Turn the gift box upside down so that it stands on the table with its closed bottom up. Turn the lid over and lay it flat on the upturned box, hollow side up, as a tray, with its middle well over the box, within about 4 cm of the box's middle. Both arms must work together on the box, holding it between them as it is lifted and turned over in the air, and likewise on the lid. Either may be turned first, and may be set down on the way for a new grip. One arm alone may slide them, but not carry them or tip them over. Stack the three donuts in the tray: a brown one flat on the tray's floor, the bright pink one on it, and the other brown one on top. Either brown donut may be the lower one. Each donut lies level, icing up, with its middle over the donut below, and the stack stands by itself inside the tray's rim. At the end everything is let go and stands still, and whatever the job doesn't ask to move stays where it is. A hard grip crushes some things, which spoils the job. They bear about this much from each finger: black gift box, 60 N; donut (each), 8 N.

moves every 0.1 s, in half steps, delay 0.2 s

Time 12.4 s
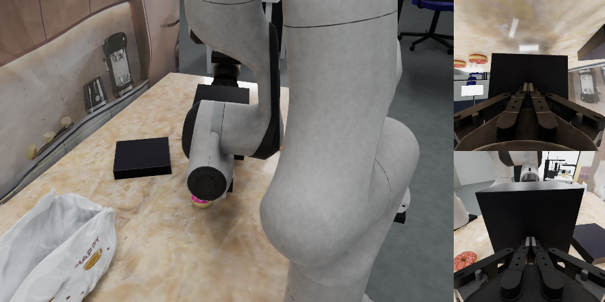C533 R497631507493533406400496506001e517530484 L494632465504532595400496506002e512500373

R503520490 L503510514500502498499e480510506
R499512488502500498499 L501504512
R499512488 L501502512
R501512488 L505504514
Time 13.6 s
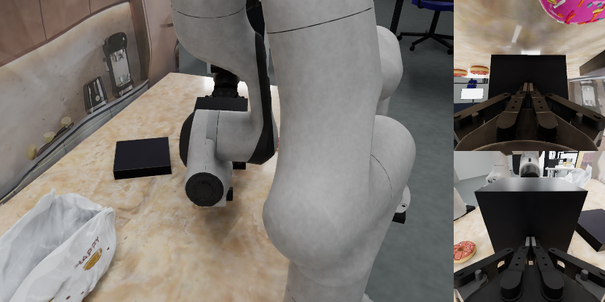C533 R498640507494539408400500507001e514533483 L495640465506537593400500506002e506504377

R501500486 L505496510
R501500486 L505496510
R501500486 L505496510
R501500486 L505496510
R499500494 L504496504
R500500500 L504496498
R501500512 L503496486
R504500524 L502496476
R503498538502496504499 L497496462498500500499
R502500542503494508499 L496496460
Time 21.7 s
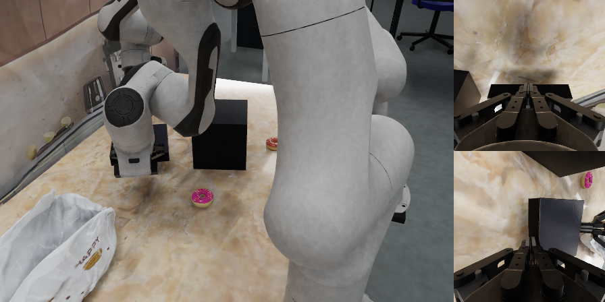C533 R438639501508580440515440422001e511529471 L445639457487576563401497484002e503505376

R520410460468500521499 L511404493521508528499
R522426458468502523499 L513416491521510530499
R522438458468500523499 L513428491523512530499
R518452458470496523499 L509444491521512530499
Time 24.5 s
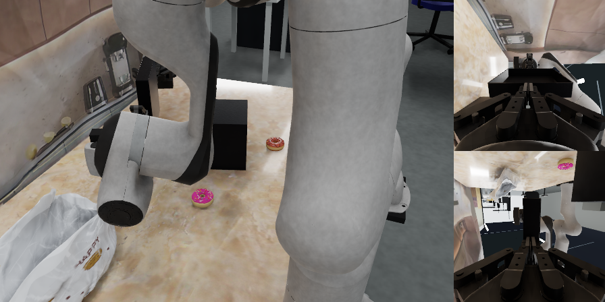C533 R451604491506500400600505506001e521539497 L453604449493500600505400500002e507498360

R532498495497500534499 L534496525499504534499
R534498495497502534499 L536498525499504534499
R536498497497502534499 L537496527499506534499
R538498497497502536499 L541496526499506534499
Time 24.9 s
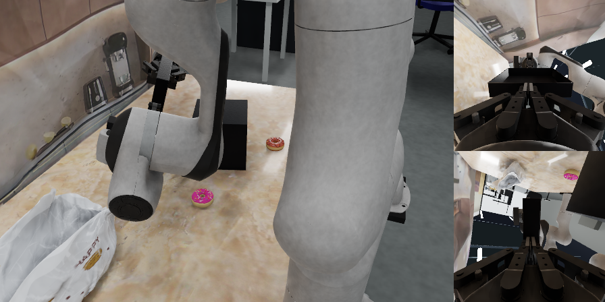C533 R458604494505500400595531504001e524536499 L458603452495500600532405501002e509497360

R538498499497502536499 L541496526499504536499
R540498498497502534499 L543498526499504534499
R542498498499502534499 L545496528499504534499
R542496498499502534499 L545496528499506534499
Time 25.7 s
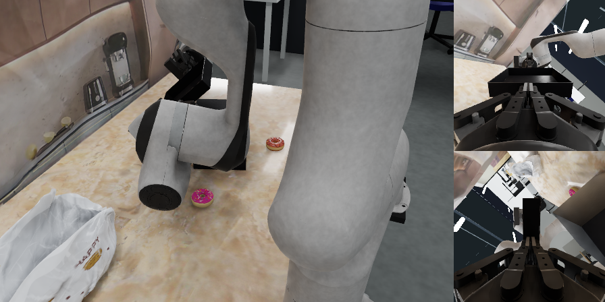C533 R475603500499500400565576500001e534528501 L474602458501500600577436499002e515495361

R546498500499502534499 L549500530501506534499
R544502498499502534499 L547504528501506534499
R542506498499502534499 L545506526501506534499
R538508497499500536499 L541508526501504534499
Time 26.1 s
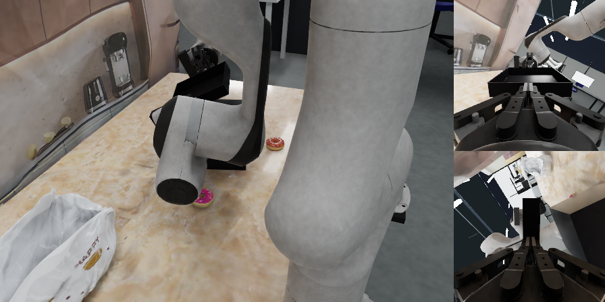C533 R485604503496500400542591498001e539525503 L482603461503500600591459497002e518495361

R532508495499500536499 L536510525501504534499
R530516495499500536499 L534520523501504534499
R532524493499500532499 L534526523503504534499
R521518492500500518499 L524518522502504520499
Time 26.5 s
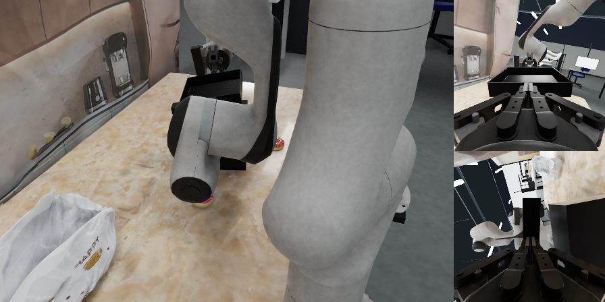C533 R492606506495500400515599499001e543525505 L490605464505500600599485495002e518495363

R507518489499500508499 L512518517501502506499
R499520486 L505518514500502504499
R501524486496498504499 L507526511
R501520488 L507520513502502502499
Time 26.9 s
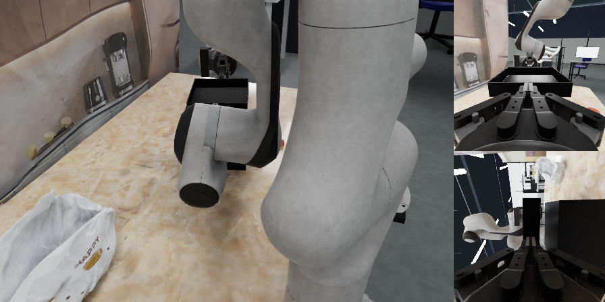C533 R496610507493500400502600500001e545526507 L493609465506500600600498494002e515497367

R499508490 L503508516
R499506488 L503506514
R499510488 L505512512
R499516486 L505514510
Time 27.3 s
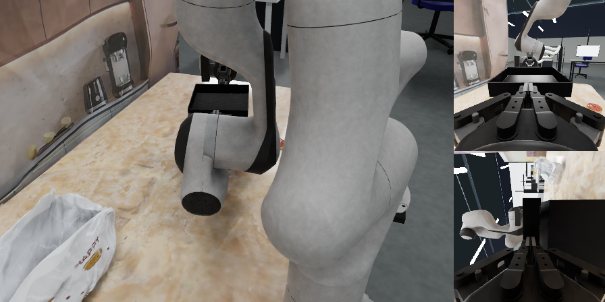C533 R497614507493500400501600499001e544529509 L493613465506500600600500494002e511499371

R499512488 L503510512
R499506488 L503506512
R499500488 L503502512
R499500488 L505500512
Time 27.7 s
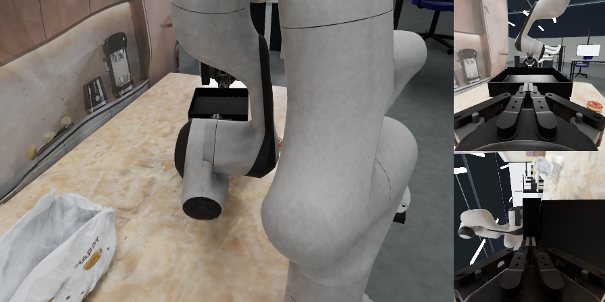C533 R497617507493499400501600499001e544530509 L493616465506500600600500494002e509501372

R499500488 L505500512
R499500488 L505500512
R499500488 L505500512
R499500488 L505500512
R499500488 L505500512
R499500488 L505500512
R500500496498498502540 L504500504500504500540
R500500502498498502540 L504500496500504500540
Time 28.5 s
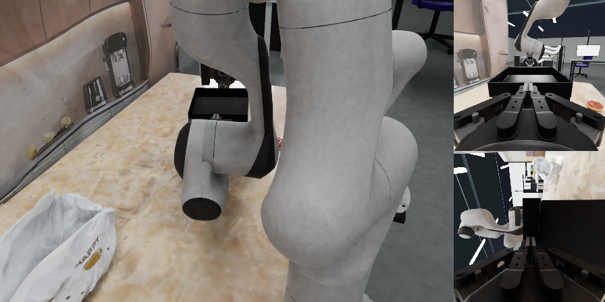C533 R497617507493499400501600499001e544530510 L493616465506500600600500494002e509501373

R499498514498498500540 L501500484500502500540
R501502528500500498540 L499500472500500500540
R506500542506500497540 L500498460496502500540
R510502545510498497540 L500498456490502499540
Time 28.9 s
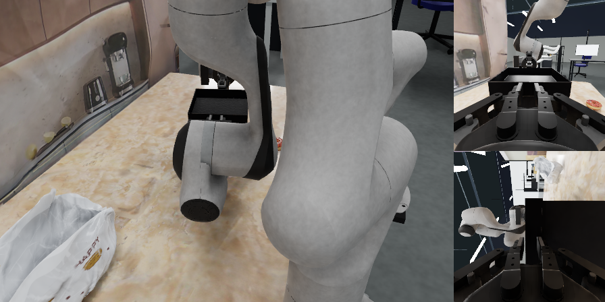C533 R497617509494499400500600499027e544531510 L493616464506500600600500494024e509501372

R524504538522496494531 L496500454478504500536
R537510529529494491522 L496504454468506499527
R547512512535494489513 L494504460464506499520
R550510499533494491500 L493504468464506499511
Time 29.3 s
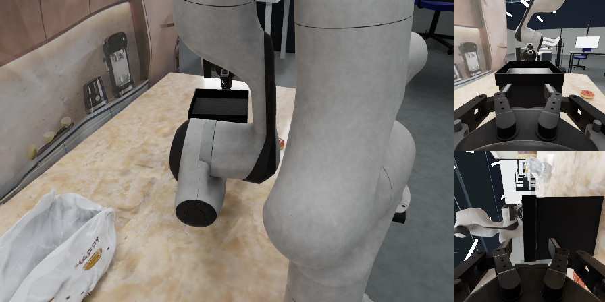C533 R500618518496510401503599510064e545531511 L493617454507511599600500493057e515497365

R551514489533494491500 L498508476464506499500
R555514487533496491500 L496508478466506499500
R555512487535496491500 L494510478466506499500
R555512485535496491500 L492512477466504499500
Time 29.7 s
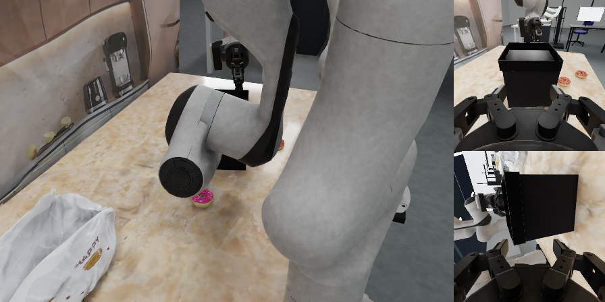C533 R509620519501532405509594532072e548520503 L491618448510534594599498490072e527492355

R555514485533494489500 L492510479466504501500
R557516485533496489500 L494510476466504501500
R557516487535496489500 L494512476468504501500
R555512485535496491500 L492512477470504503500
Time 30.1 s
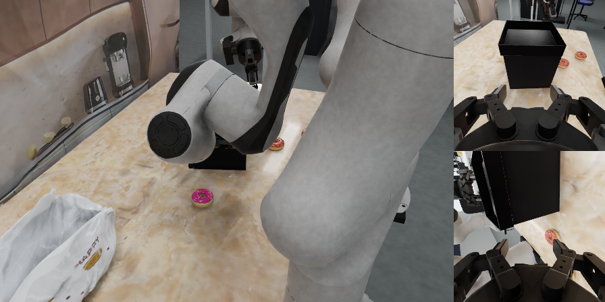C533 R521622517508554416514582555072e553507491 L489620443512555582599496488072e533491351

R553512485533494491500 L492512479470502505500
R551512487533496489500 L492512479470502505500
R551514489535496489500 L494512482470502505500
R549512488535496491500 L492512481470502505500
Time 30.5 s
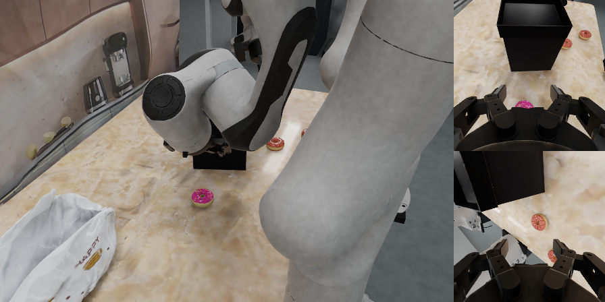C533 R533625515516574435517562576072e562497475 L487623438512574566599496487072e536491349

R549512488535496491500 L493512485470500507500
R549512490533496489500 L495514486472500507500
R545516490533496489500 L495520486472502507500
R543520490535496491500 L493524487472502507500
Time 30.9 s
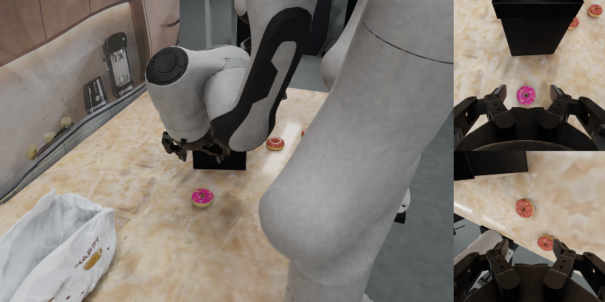C533 R542627513523586454518543589072e569493463 L486625435510585551599496486072e537491350

R547530490535494491500 L491532491473500508500
R547534490531496491500 L494534497475500508500
R530526495520498494500 L496524498482500504500
R518524498512498497500 L494522503490500503500
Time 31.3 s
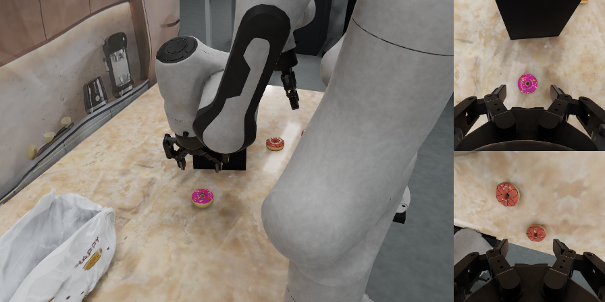C533 R553632512532592480517515597072e577491451 L485631432505595532599499486072e535492354

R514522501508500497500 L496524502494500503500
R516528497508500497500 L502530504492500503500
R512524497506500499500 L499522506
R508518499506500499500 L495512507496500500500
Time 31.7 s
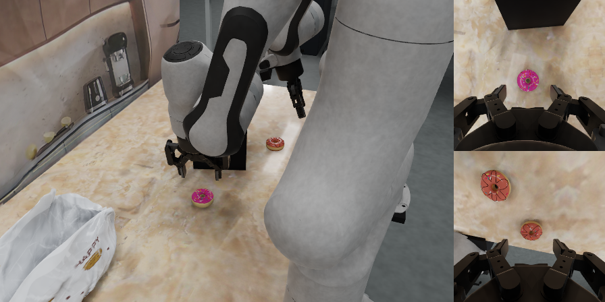C533 R558637511535593489516506599072e578491450 L485637432504597524599500485072e530493359

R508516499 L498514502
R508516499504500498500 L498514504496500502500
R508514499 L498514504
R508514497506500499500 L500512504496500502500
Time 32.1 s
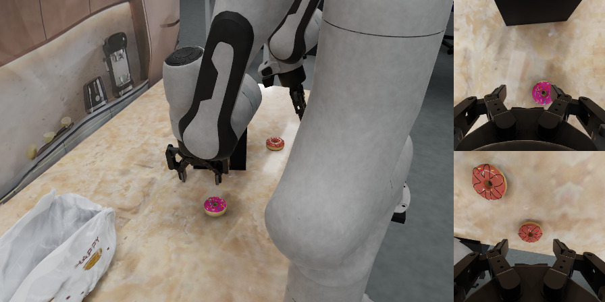C533 R559641511536593492516503599072e576491452 L485640432504598522599499485072e526494362

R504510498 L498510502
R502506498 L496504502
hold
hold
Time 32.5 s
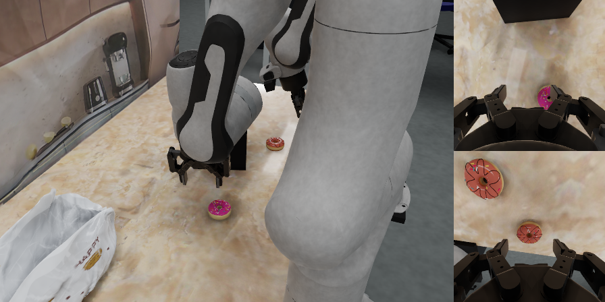C533 R561643511537593494516500599072e576491453 L485642433503598520599500485072e524494364

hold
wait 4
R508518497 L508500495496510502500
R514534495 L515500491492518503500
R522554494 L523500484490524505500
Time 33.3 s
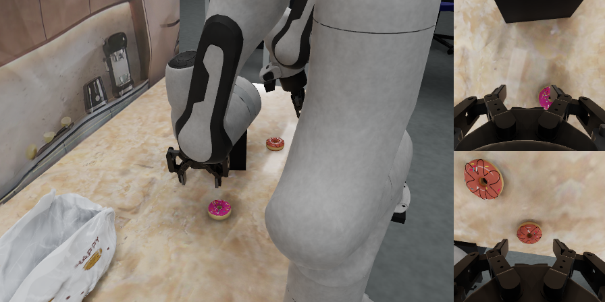C533 R561643511536593494516500599072e575491455 L485642433503598519599501484072e524494364

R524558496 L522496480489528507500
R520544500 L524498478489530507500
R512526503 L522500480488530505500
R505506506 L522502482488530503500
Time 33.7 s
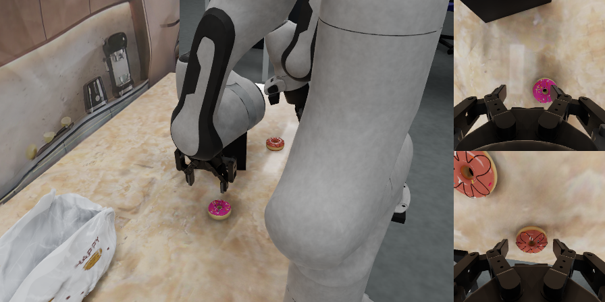C533 R565653509536593494516501599072e571493466 L489643430502599512593503464072e526494363

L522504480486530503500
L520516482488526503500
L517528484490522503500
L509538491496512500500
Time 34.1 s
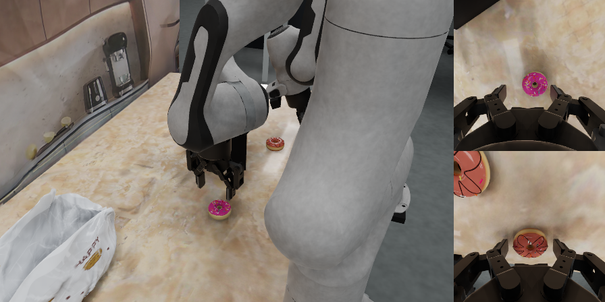C533 R566656509536593494516500599072e570494470 L494644426501600503583501444072e527493362

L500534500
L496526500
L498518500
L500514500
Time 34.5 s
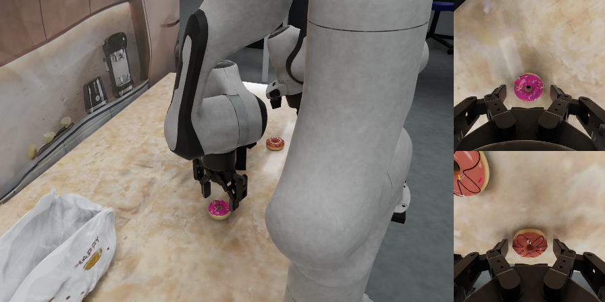C533 R566656510536593494516500599072e570494470 L496651425501600500578500438072e521495366

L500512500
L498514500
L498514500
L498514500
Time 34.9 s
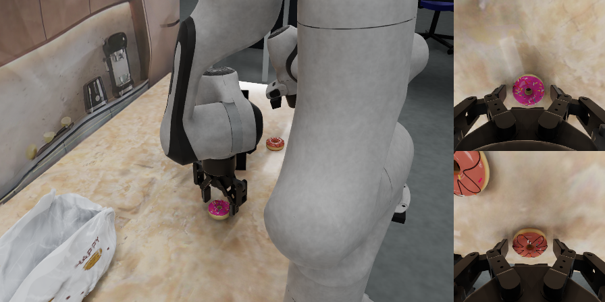C533 R566656510536593494516500599072e570494470 L496653424500600500578500438072e518497368

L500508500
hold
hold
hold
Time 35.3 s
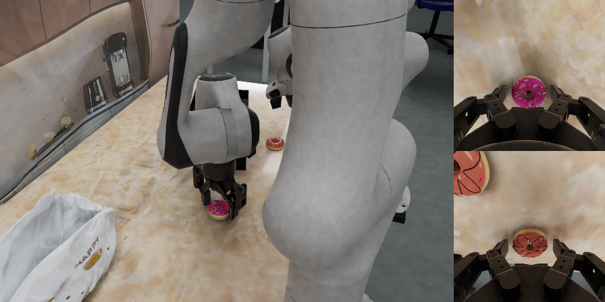C533 R566656510536593494516500599072e570494470 L496656425501600500578500438072e515498371

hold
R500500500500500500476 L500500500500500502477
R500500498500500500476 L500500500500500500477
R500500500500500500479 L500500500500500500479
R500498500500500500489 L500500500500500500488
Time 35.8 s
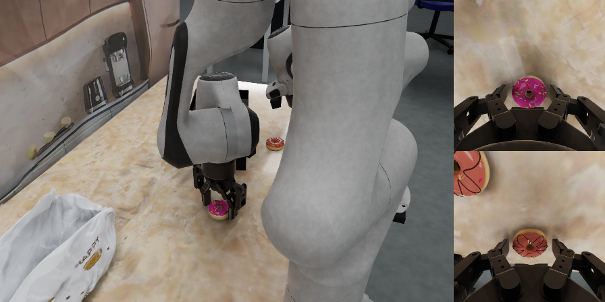C533 R566655510536593494516500599064e570494470 L495656425500600500578500438065e515498371

R500488500 L500488500
R500476500 L500476500
R500454498 L500454498
R500442498 L502442498
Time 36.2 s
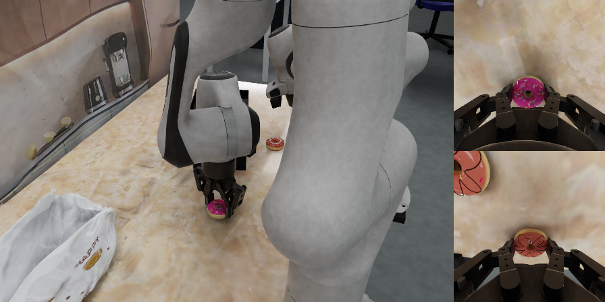C533 R566655510536593494516500599048e570494469 L495656425500600500578500438048e516498370

R500434496 L502434498
R500436496 L504434500
R498464496 L502464500
R500490496 L504492500
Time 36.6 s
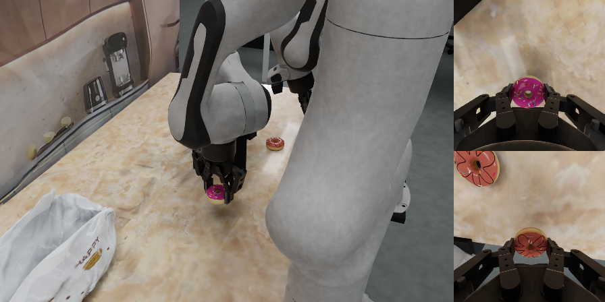C533 R566642510536593495516499599048e577491452 L495643425499600500578501438048e529493361

R500508496 L502510500
hold
hold
hold
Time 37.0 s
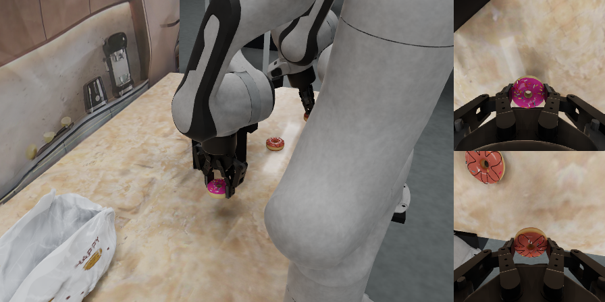C533 R566639509536593494516500599048e580491446 L496640424500600500578500438048e534492358

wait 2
R481490494
R465480487
R444458481
R438446478
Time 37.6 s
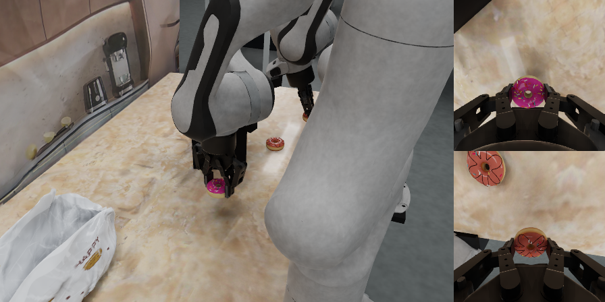C533 R564638509536593494516500599048e581491445 L495640425500600500578500438048e534492358

R432434476
R431432474
R429430472
R429430472
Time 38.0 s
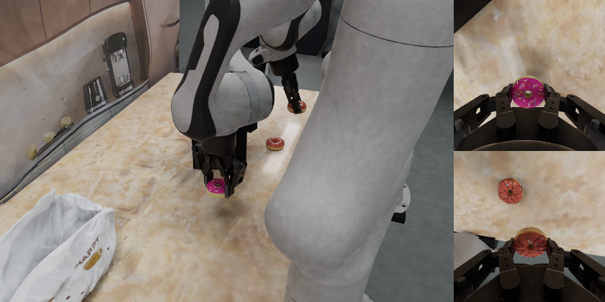C533 R550627505536593495516500599048e586492437 L495640425500600500578500438048e534492358

R427434472
R425438473
R431452474
R438466476
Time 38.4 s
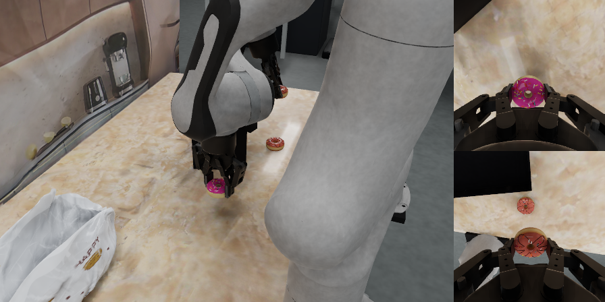C533 R535613499536593495516500599048e589493434 L495640425500600500578500438048e534492358

R446476481
R442478481
R438480478
R438484478
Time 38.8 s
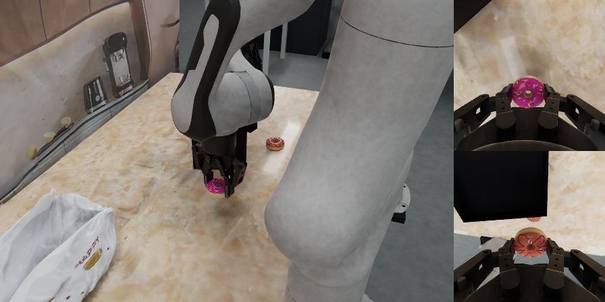C533 R521606495536593494516500599048e586492437 L495640425500600500578500438048e534492358

R438496478
R436504480
R438510478
R450526484
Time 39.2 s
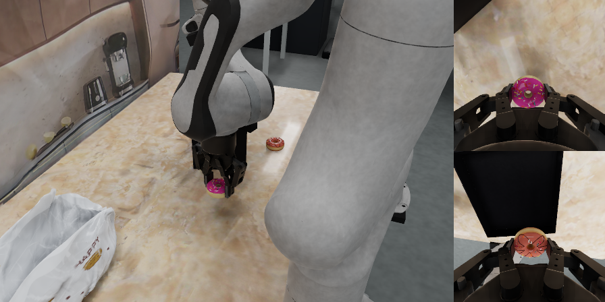C533 R510603491536593494516500599048e581491440 L495640425500600500578500438048e534492358

R465536489
R475540492
R479526494
R490518497
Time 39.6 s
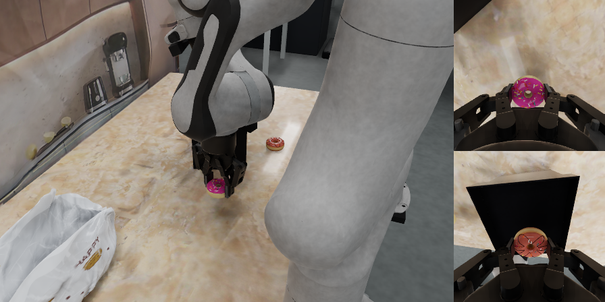C533 R499609487537593494516500599048e571491447 L495640425500600500578500438048e534492358

R498518500
R500522500
R500518502
R500514502
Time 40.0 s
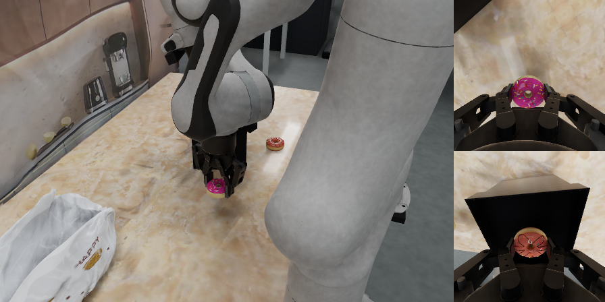C533 R497614486537593494516501599048e567492449 L495640425500600500578500438048e534492358

R500512502
R500514500
R500516500
R500510502
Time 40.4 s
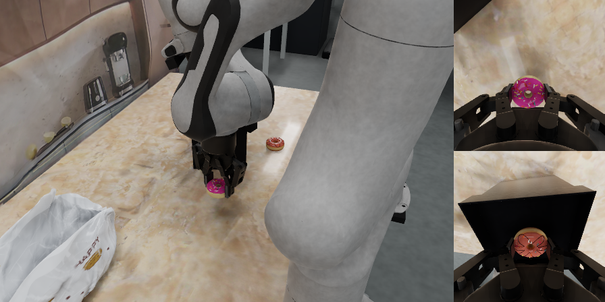C533 R497617486537593494516500599048e566492450 L495640425500600500578500438048e534492358

R500504502
hold
hold
hold
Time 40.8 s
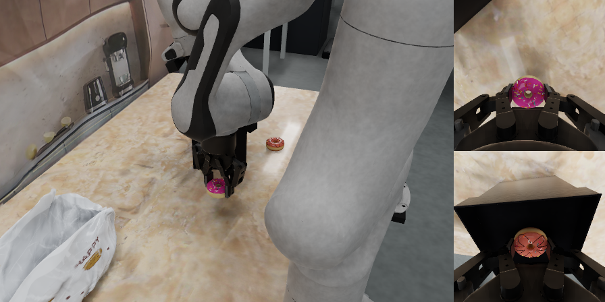C533 R497619486537593494516500599048e565492451 L495640425500600500578500438048e534492358

hold
hold
R500500500500500500511
R500500500500500500511 L500498500
R500488500500500500508
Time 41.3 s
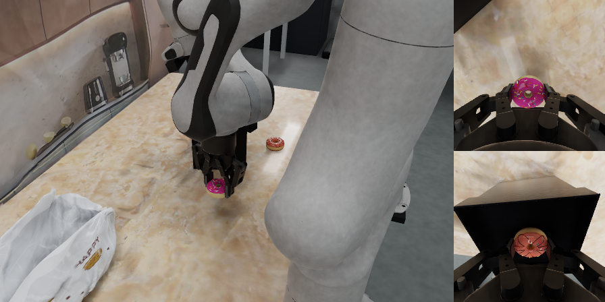C533 R497619487537593494516500599048e565492451 L495640425500600500578500438048e534492358

R500478500
R502460498
R502454498
R514444497497492506500 L502488518
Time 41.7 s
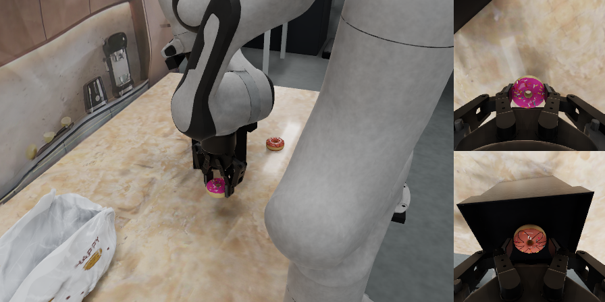C533 R497616487536593495516499599059e567492449 L495640425500600500578500438048e534492357

R526438496495486512500 L501476534
R528452493497490512500 L501476536
R533460491499488514500 L501476528
R539462492499484516500 L498474524502498500500
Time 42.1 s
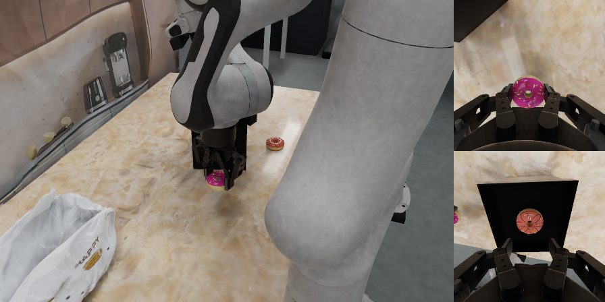C533 R500604487531595496510501600059e578492442 L495637429500600500578500438048e534492357

R548456496500484520500 L499468528
R552454493502482520500 L503468528
R550460494502482520500 L502470526502500498500
R544468494501484516500 L500474524
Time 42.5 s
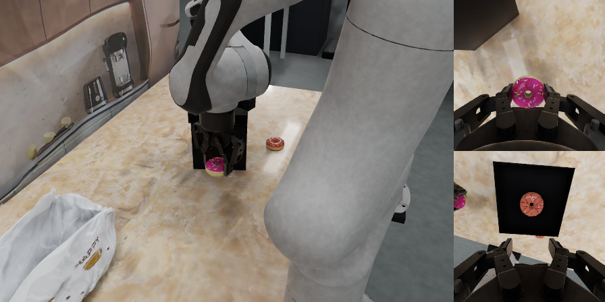C533 R508594486520598500498500600059e597496432 L495631435500600501579501438048e536492356

R554462497504482520500 L500468524
R562458498506476522500 L501460530502500500500
R574454501506472526500 L499452538
R574460499506472524500 L499452536
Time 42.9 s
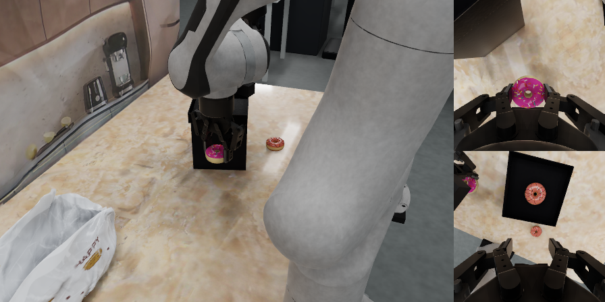C533 R518586485505600505485496599059e617508422 L495625440500600502578501438048e537492355

R565472508506472522500 L499454538502500500500
R563478512504470520500 L500452544
R560492521501468516500 L500452548
R555502527501468514500 L501454552
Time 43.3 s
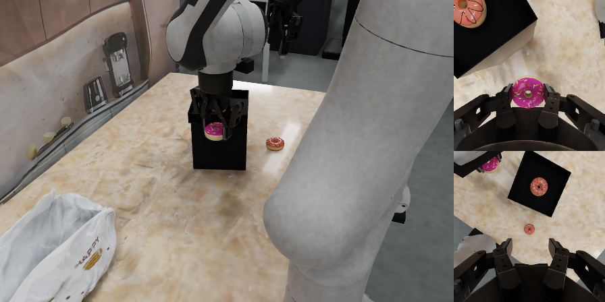C533 R532578486486599509465487593059e638532414 L494614449500600504578503438048e539492354

R530508519501482506500 L499474532
R522524522496480504500 L499480534
R523538530494470503500 L500474546
R519530528494480505500 L500476544
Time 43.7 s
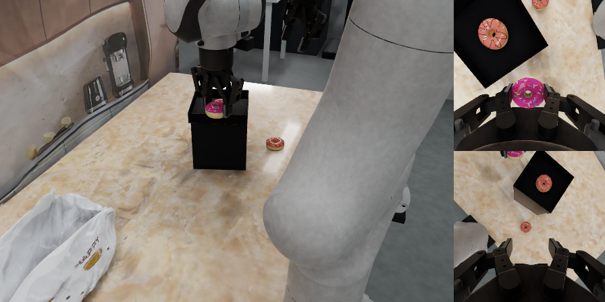C533 R541578490477597506449483585059e645547412 L494606457500600504578502438048e537492356

R510534525494482501500 L499486538
R504550526492474497500e492452527 L497492538498498500500
R505554530490478499500e493450533 L500488544
R499550528492482499500 L500490540496500500500
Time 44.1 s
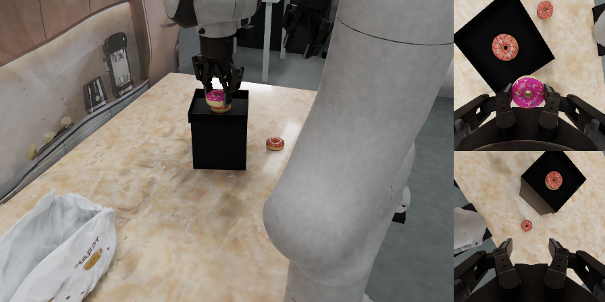C533 R544584494475597499438484577059e646547415 L495602464500600504578502438048e534492359

R498552522492480499500 L501496536
R496566526488478497500 L502496544
R492566525488480497500 L502500540496500500500
R492564521490482499500e493456583 L499504534
